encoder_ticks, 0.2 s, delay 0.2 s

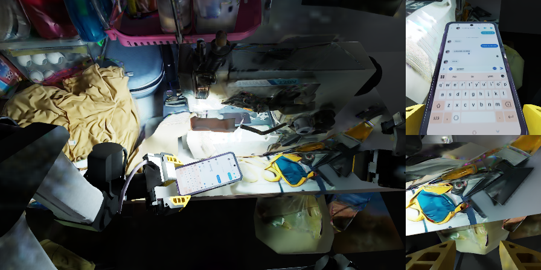R joints -45 66 43 -41 -16 -31, 220 -381 193, 49 -9 -87, -17 -99 0, 37. L joints -14 113 17 55 60 36, 239 26 96, 17 -93 -33, -98 -18 0, 79. Camera 57 2 639, 49 -6 -87, -7 -100 3
1535,2801,2534,1578,1864,1692,37,1893,3337,2246,2678,2728,2453,79

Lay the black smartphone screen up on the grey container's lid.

1535,2801,2534,1578,1864,1692,37,2060,3158,2203,2540,2780,2496,39
